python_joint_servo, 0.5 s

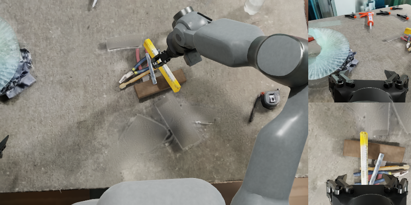R joints 45 70 -118 81 -40 36 -5, 532 -94 103, 7 20 -98, -46 87 14, 89. L joints 97 -67 -88 -116 -7 29 71, 298 442 215, 74 -32 -59, -40 -92 0, 89. Camera 112 -31 1311, 22 -1 -97, -6 -100 0
right.servo_j([0.790, 1.216, -2.064, 1.410, -0.702, 0.625, -0.087])
right.gripper.move(0.089)
left.servo_j([1.701, -1.168, -1.527, -2.023, -0.116, 0.510, 1.238])
left.gripper.move(0.089)

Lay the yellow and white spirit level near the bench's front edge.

right.servo_j([0.731, 1.269, -2.099, 1.360, -0.703, 0.572, -0.057])
right.gripper.move(0.038)
